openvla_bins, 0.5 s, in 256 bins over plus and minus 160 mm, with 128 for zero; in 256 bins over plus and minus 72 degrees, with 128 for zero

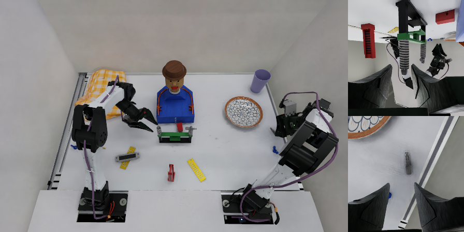R 513 76 968, -22 10 97, 94 -25 24, 47. L -100 50 925, 63 66 41, 49 -75 45, 39. Camera 935, -2 -53 -85

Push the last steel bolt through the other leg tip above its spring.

128 128 127 128 127 129 127 128 128 128 128 128 128 105
